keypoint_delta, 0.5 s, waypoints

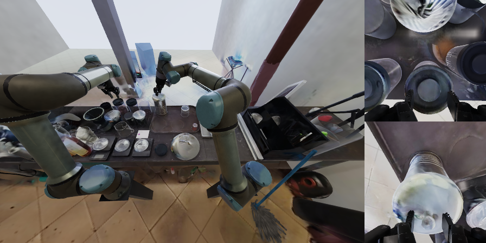R -196 512 735, -32 94 13, -39 0 -92, 42. L -591 570 752, 0 100 0, -100 0 -3, 51. Camera 755, 1 77 64, 100 -2 0

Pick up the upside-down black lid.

R498451462517501529494502463 L500500500496500500505500500
